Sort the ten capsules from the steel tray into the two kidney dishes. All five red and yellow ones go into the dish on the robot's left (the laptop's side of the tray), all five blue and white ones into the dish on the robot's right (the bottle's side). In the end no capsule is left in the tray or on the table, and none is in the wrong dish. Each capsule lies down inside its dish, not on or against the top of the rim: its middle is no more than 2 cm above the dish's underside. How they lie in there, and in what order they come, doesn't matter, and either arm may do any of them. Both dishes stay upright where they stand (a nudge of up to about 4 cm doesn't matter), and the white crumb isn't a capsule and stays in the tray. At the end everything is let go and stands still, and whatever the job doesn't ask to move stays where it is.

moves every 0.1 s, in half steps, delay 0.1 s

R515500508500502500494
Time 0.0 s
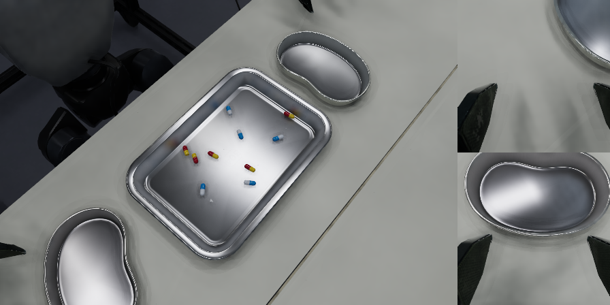C564 R436625268567571523535497406082e387590300 L547626390543562434411515457082e483595422

R530500516500504500494
R552500529501504499488
R566502538503506500488
R573502543503506500488e510502494
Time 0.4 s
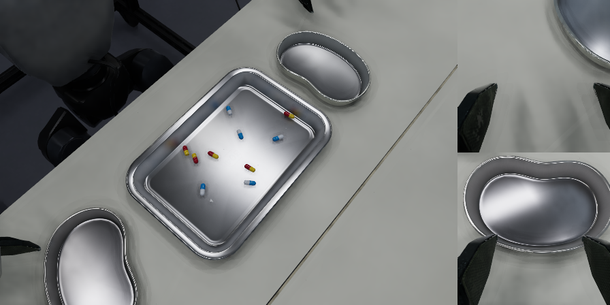C564 R441625270567571522533497406070e387591301 L547626390543562434411515457082e483595422

R574502541503506500488e516504491
R571504544504506499488
R573504543504508499488
R570506545504508502488
